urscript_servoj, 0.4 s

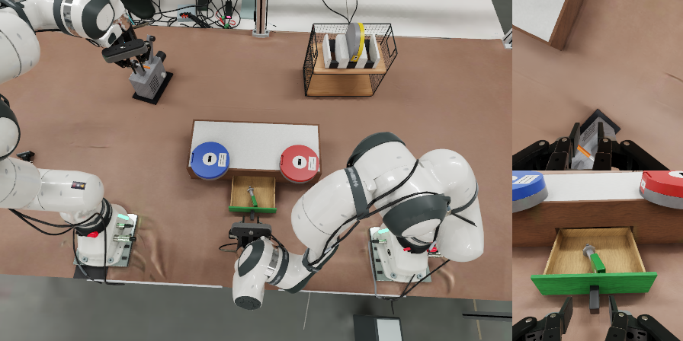R joints 86 35 21 -116 -67 106 153, 24 6 48, 79 0 -62, 0 -100 0, 48. L joints -1 -14 -12 -130 -3 117 142, 467 415 296, -1 0 -100, -44 90 0, 26. Camera -248 -16 1116, 40 1 -92, 5 -100 1
servoj([1.4995, 0.6041, 0.3615, -2.0321, -1.1618, 1.8580, 2.6631]) # right
rq_move(118) # right
servoj([-0.0198, -0.2498, -0.2180, -2.2676, -0.0475, 2.0386, 2.4829]) # left
rq_move(181) # left

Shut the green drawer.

servoj([1.4989, 0.5976, 0.3611, -2.0405, -1.1631, 1.8604, 2.6625]) # right
rq_move(120) # right
